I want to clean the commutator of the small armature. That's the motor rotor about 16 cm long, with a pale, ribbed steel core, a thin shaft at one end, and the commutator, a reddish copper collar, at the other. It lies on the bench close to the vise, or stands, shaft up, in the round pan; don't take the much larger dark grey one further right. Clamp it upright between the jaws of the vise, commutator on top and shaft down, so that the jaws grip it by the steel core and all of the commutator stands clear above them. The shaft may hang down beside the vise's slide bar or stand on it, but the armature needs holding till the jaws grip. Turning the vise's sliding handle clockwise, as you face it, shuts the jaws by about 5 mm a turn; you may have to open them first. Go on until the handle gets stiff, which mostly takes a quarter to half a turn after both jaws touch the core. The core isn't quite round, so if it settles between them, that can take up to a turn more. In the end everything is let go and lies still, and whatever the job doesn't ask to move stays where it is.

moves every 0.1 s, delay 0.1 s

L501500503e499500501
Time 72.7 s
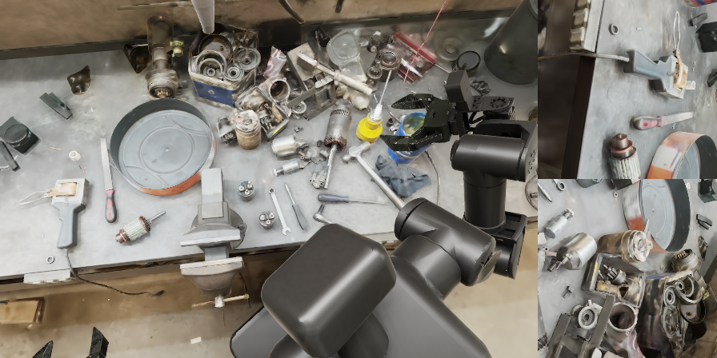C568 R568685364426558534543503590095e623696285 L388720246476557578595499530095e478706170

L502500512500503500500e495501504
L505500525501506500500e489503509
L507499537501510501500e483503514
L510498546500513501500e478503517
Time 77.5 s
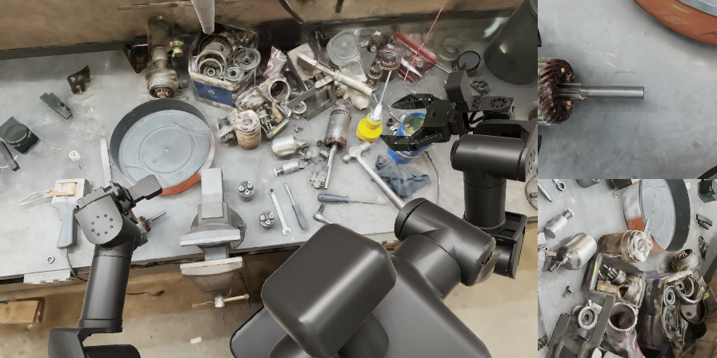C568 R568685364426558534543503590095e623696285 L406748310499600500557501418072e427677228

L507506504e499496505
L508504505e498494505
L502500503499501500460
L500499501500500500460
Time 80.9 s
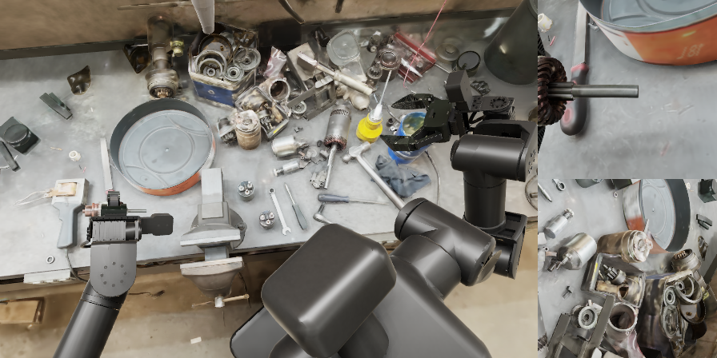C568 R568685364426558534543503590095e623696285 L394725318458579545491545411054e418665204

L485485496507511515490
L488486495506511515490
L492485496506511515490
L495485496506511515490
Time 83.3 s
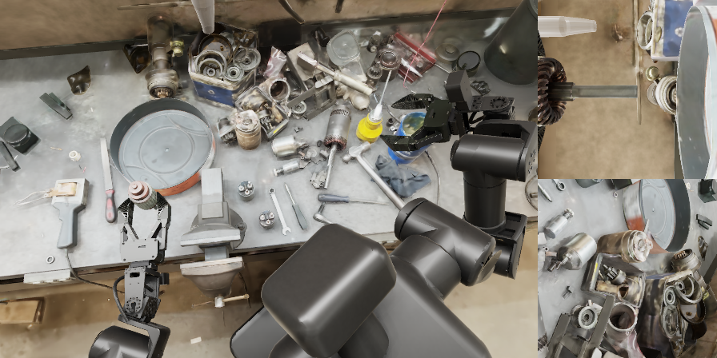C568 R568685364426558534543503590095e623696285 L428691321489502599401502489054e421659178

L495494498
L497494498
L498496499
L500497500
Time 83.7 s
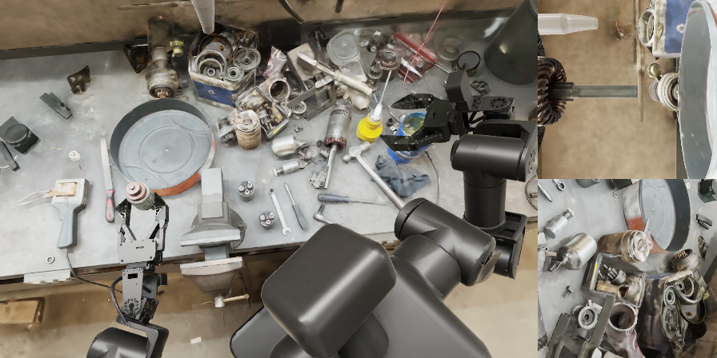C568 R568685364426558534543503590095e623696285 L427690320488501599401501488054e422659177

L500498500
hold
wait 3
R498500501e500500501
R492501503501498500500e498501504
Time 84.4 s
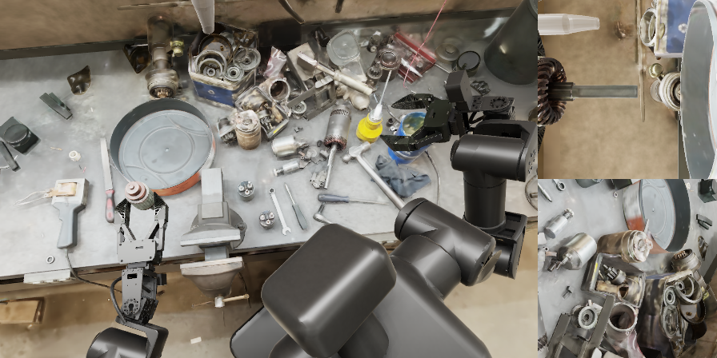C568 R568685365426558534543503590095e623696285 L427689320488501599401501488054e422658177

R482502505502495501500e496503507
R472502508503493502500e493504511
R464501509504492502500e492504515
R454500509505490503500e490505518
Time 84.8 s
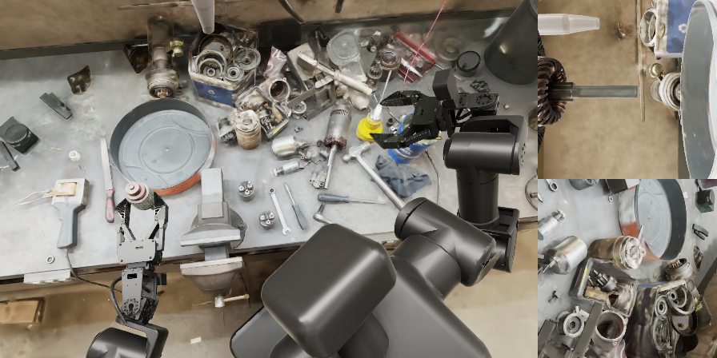C568 R560686367423556530537500593095e621697288 L427689320488501599401501488054e422658177

R445498508506489504500e488505521
R438496506507488505500e486504523
R431493501508486506500e484504526
R425490496507486507500e483503528
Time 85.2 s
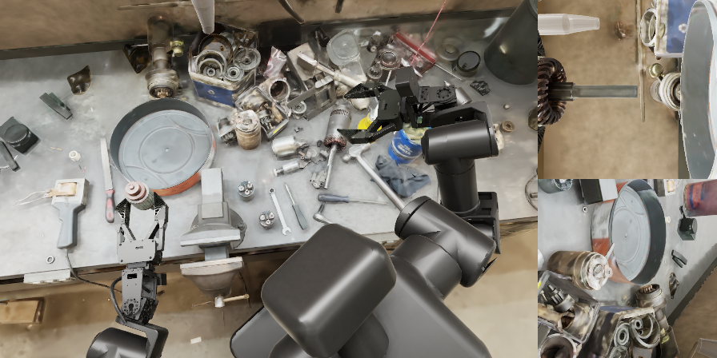C568 R537685370415548523522493597095e616699296 L427689320488501599401501488054e422658177

R421486490507486508500e482501529
R419483483508485508500e481499529
R419482476507486509500e480498529
R421480468505487510500e480497528
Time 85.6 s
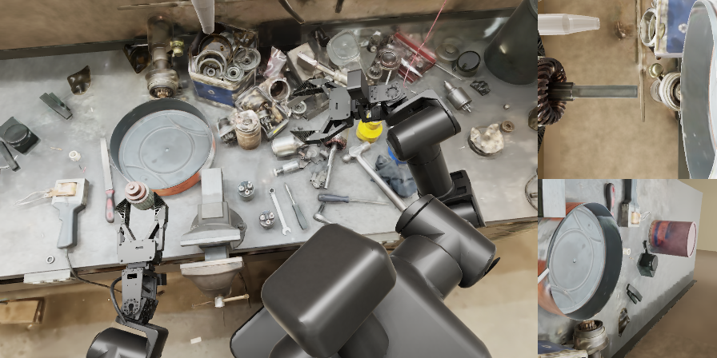C568 R504679365407536510505484599095e609699307 L427689320488501599401501488054e422658177

R425480462503487510500e481495527
R430481458502488510500e481493526
R437484456501490509500e482492525
R444489454499492507500e483491523
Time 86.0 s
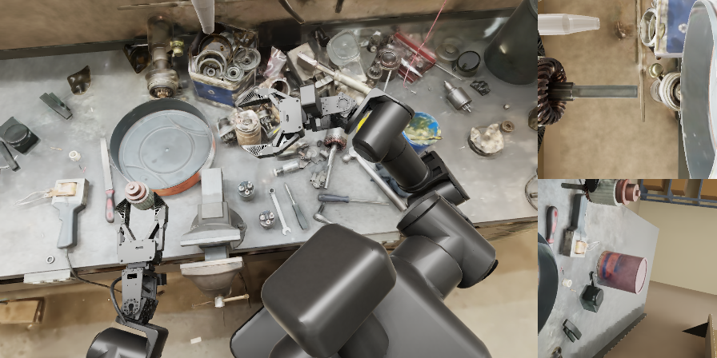C568 R474671350402521496491480598095e601698317 L427689320488501599401501488054e422658177

R451493455497493506500e484490522
R458497456496494505500e486489521
R465503461495496503500e488489519
R471508466495498501500e488489518
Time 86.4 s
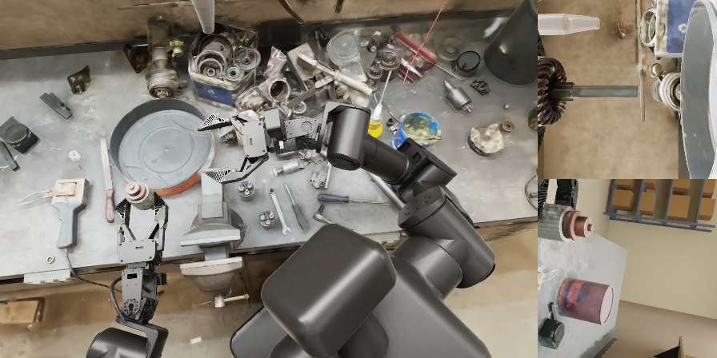C568 R455668332401511487485484598095e595694326 L427689320488501599401501488054e422658177

R476512471495499499500e489489516
R481514475494500498500e491489514
R485515481495501498500e493490513
R489517486496501497500e494491511
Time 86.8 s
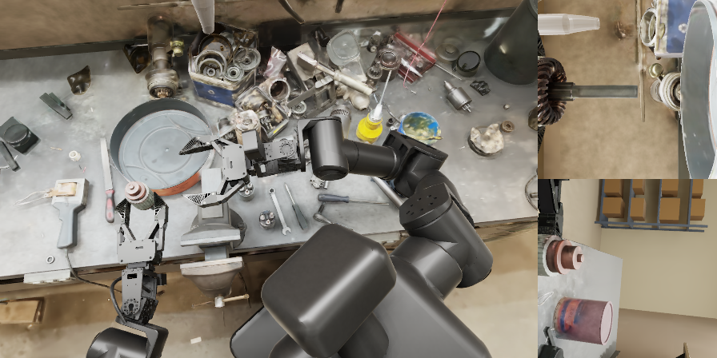C568 R446673320401510486485493599095e591690331 L427689320488501599401501488054e422658177

R492517490496502496500e495492509
R494514494497502497500e497493507
R496511496498501498500e498495505
R498508499e499497503
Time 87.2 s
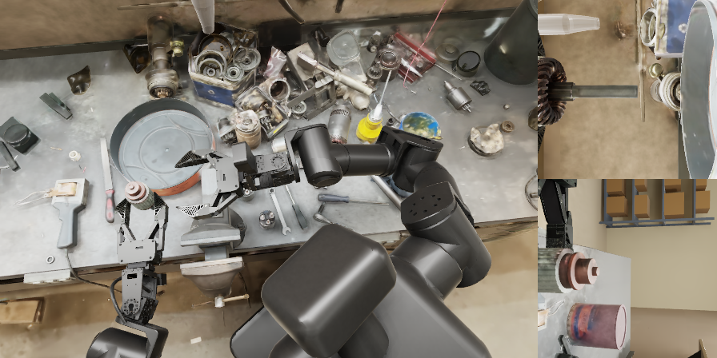C568 R442679316402513488488500599095e589687334 L427689320488501599401501488054e422658177

R500503500e500499501
hold
hold
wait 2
R494501501500501498479
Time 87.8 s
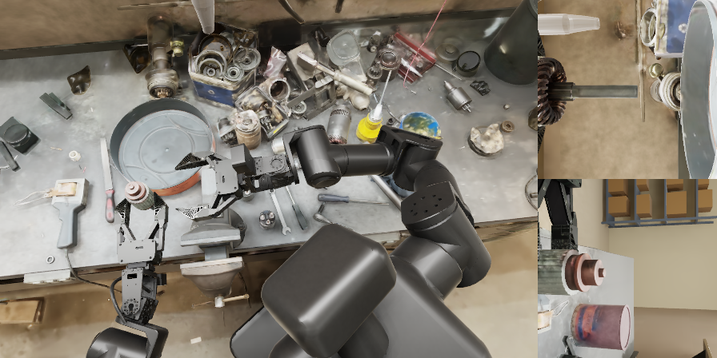C568 R442680316402514488488500599095e588687335 L427689320488501599401501488054e422658177

R488501500501501496479
R484498497501499496482
R484497497500499496491
R484498499500500496500
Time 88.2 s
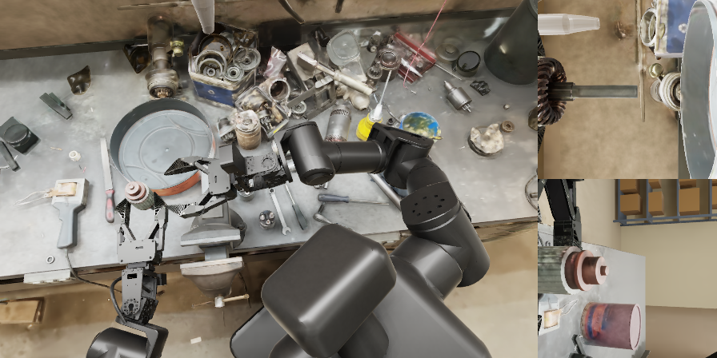C568 R438682316403520489489500599074e582687336 L427689320488501599401501488054e422658177

R484497498501500496500
R485497497501500496500
R486497497
R488499497
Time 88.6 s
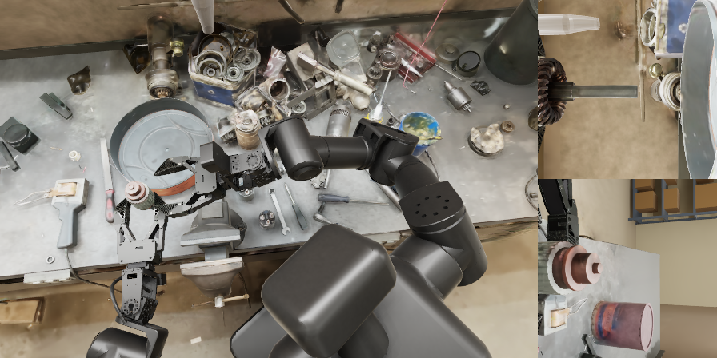C568 R433682316404526490489500599073e574686338 L427689320488501599401501488054e422658177

R490502498
R491501497
R491501497
R492501497
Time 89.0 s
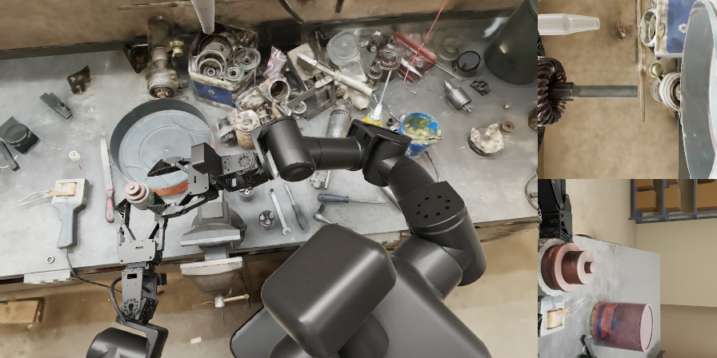C568 R429683315404527490489500599073e570686337 L427689320488501599401501488054e422658177

R492501498
R493500498
R494500497500499499500
R494499497
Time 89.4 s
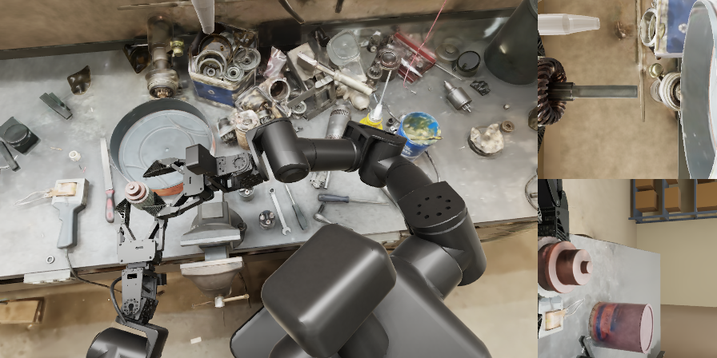C568 R426683315404527490489500599073e568686337 L427689320488501599401501488054e422658177

R495499498
R496500498
R496501498
R496500498
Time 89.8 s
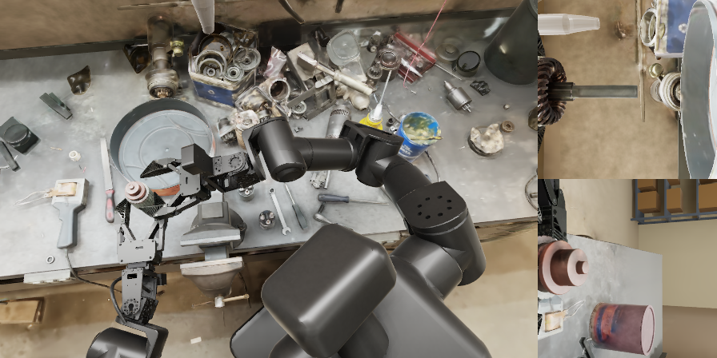C568 R425684315404528489489500599073e566686337 L427689320488501599401501488054e422658177

R496500498
R496500498
R496500498
R497499498
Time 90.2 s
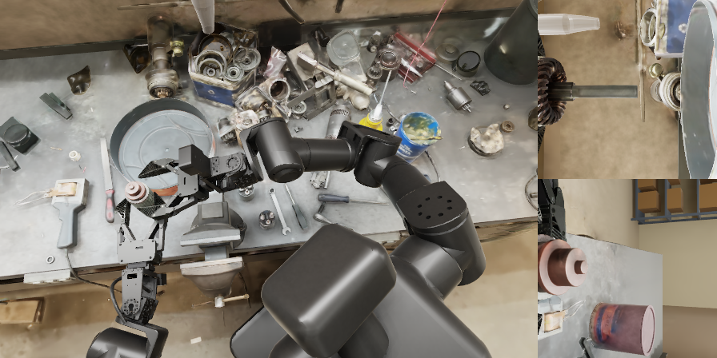C568 R424684315405528489489500599073e565686337 L427689320488501599401501488054e422658177

R497499498
R496500498
R496500498
R497499498
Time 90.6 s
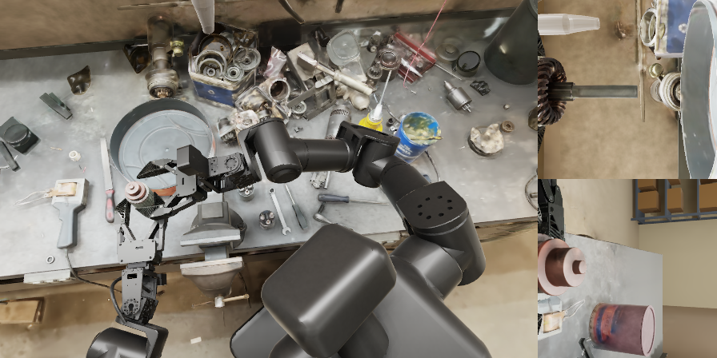C568 R423684315405528489489500599073e564686337 L427689320488501599401501488054e422658177

R497499498
R496500498
R497500498
R498499498500500500460
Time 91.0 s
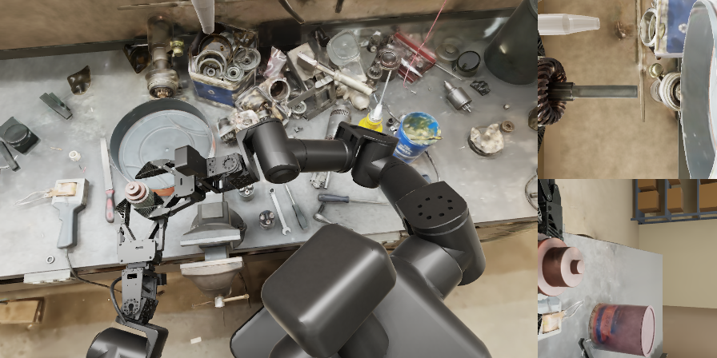C568 R422685315405528489489500599073e563686336 L427689320488500599401501488054e422658177

R499499498500500500460
R499499498500499500460
R499499499500500500460
R499499499500500500460
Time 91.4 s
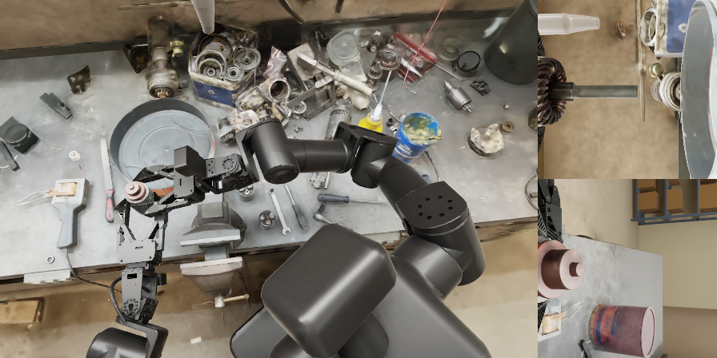C568 R422684314405528489489500599051e563686336 L426689320488500599401501488054e422658177

R499499500500500500460
R500499500
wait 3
L501500500500500500522
L501500500500500500522
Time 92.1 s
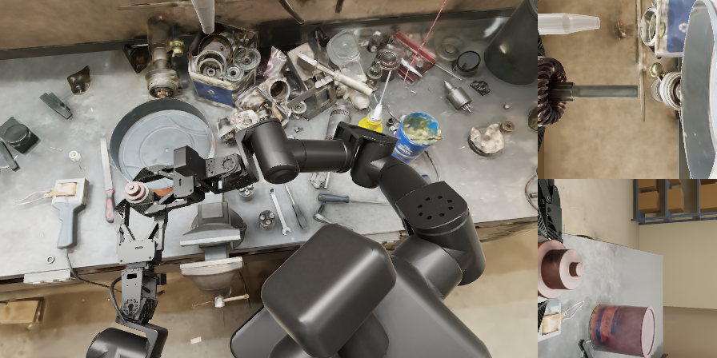C568 R422684314405528489489500599052e563686336 L426689320488500599401501488054e422658177

L500501500500500500520
R499496499 L498507500498499500510
R499496499 L499506500
R499497499 L500504500
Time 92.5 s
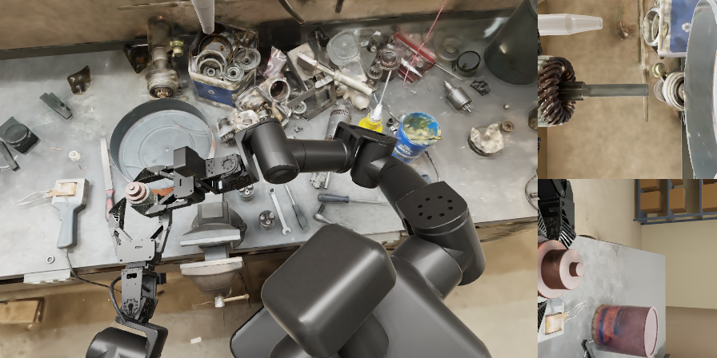C568 R422685314405529489489500599052e563686336 L427688320488500599401500488075e422658177

R499497499 L500503500
R500498500 L500502500
L501502494
L502503488
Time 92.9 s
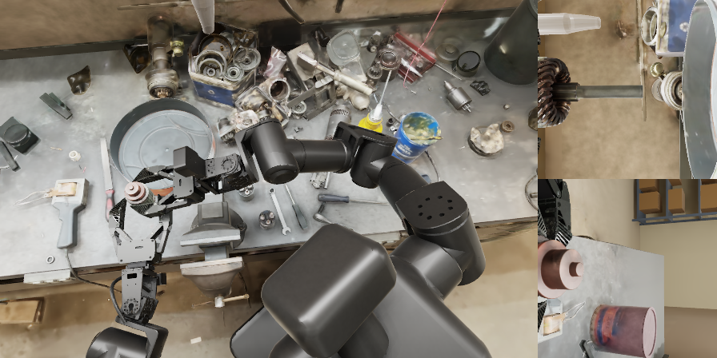C568 R421685314405528489489500599052e562686336 L427689320488500599401500488075e422658177

L500504484
L499504484
L500503484
L501503484
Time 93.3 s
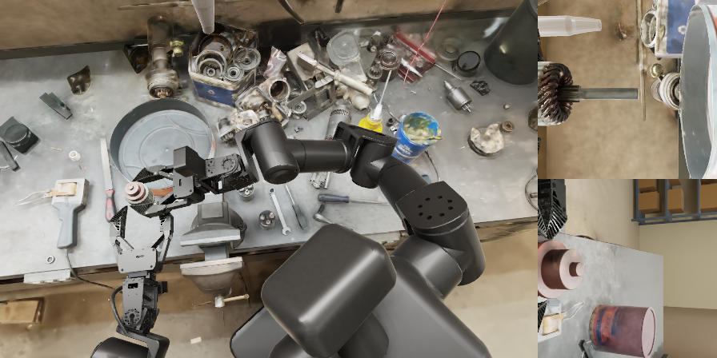C568 R421685314405528489489500599052e562686336 L427690315488500599401501488075e423657174

L501503484
L500503488
R501497499 L500504488500500497500
R503494498 L501504486500500495500
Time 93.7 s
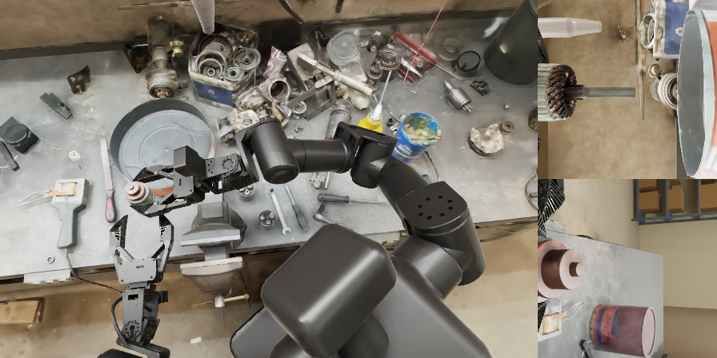C568 R422684314405528489489500599051e563686336 L428690310488500599401502488075e424655170

R504493498 L501506484499500494500
R504493499 L501505484499500494500
R503495500 L500504489499500496500
R504494499 L500506489499500492500
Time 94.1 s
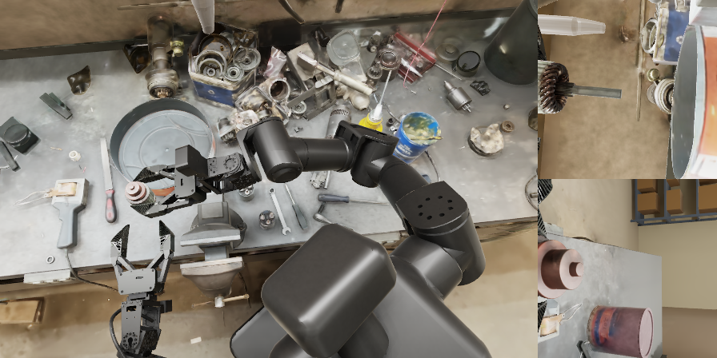C568 R423682313405528489488500599051e563685337 L429692305488501599401510488075e426653167

R506492498 L501506487499500487500
R506490498 L501507488499499489500
R506491498 L502507488499499489500
R508493498 L502508487499500486500
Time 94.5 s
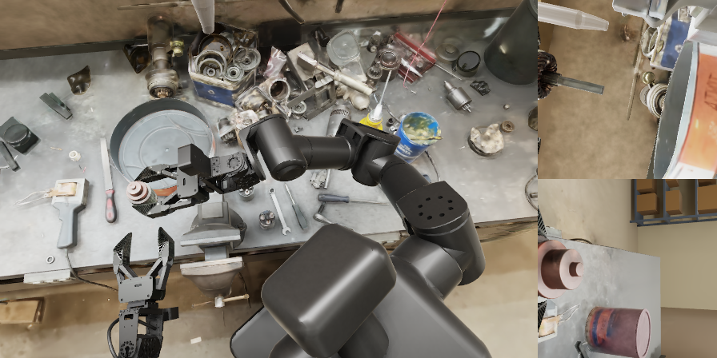C568 R425679312405528489489501599051e563685337 L429694301488504599404525488075e427651164

R507494497 L501507488499500488500
R508496497 L501506488499500488500
R510498496 L502506486499500487500
R509499496 L501506488499499489500
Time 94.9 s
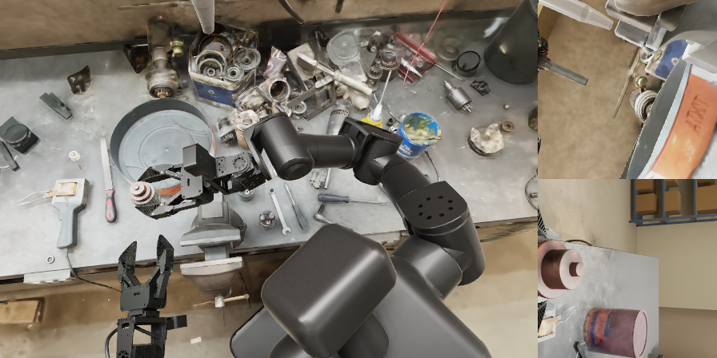C568 R428676311404527489489500599051e565684338 L430697296490507599411544488075e428649162

R509501496 L501507488499499488500
R511502495 L502507487499500486500
R510502496 L501506488499500489500
R510502496 L502506488499500489500
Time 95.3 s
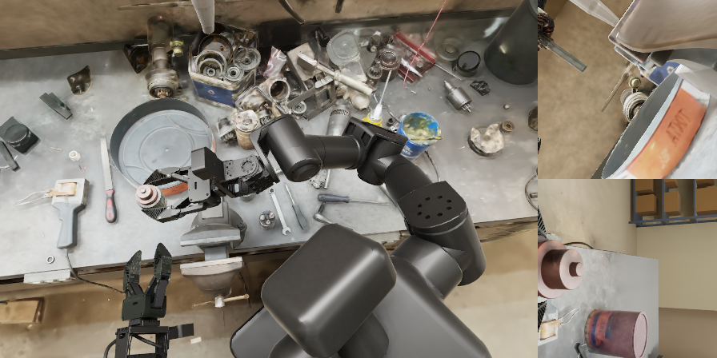C568 R432675309404527489488500599051e567685338 L431699292491509599421560487075e430646159

R511502495 L502507486499500486500
R511503495 L502506488499499488500
R511503495 L501505488499499489500
R511502496 L502506487499500486500
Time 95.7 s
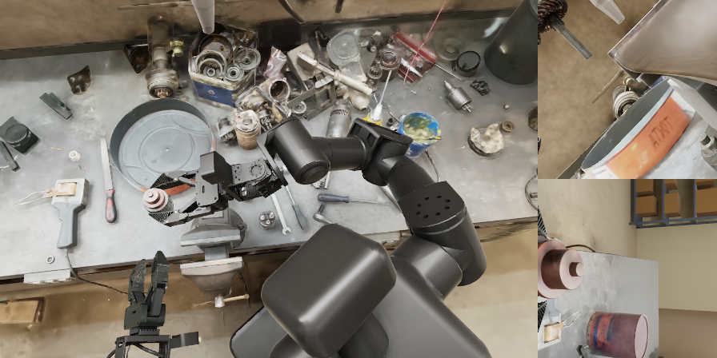C568 R436675307404527489488500599051e570686338 L432702287492512599433573486075e431643157

R510502495 L501506488499500489500
R510503496 L501505489499500489500
R512503495 L502507487499500486500
R510503495 L500504489499499489500
